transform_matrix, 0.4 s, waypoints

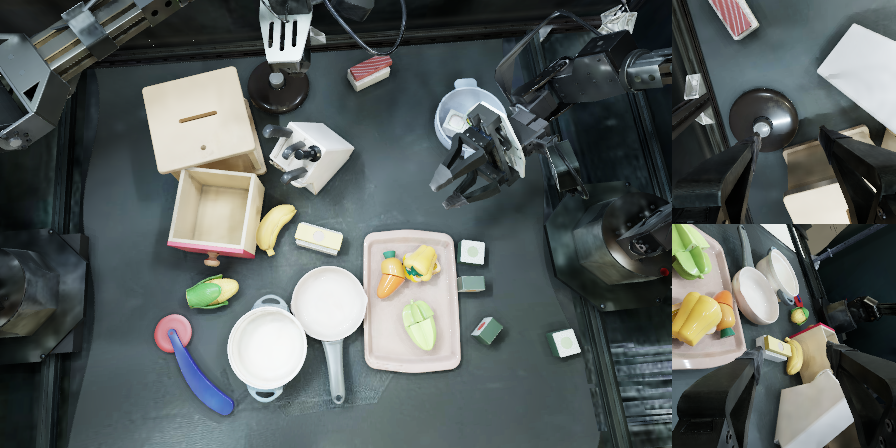R 75 -183 146, -59 77 -25, 27 48 83, 48. L 304 6 154, 2 -15 -99, -99 10 -4, 46. Camera -97 -12 714, 24 -3 -97, -9 -100 1
right matrix: -0.762 0.270 -0.588 0.075 -0.423 0.480 0.769 -0.183 0.490 0.835 -0.252 0.146; gripper: 0.048
left matrix: -0.108 -0.994 0.020 0.304 -0.984 0.104 -0.148 0.006 0.145 -0.035 -0.989 0.154; gripper: 0.046

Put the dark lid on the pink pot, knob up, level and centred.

right matrix: -0.762 0.270 -0.588 0.075 -0.423 0.481 0.768 -0.183 0.490 0.834 -0.252 0.146; gripper: 0.049
left matrix: 0.183 -0.982 0.047 0.346 -0.977 -0.187 -0.099 0.061 0.107 -0.028 -0.994 0.093; gripper: 0.047
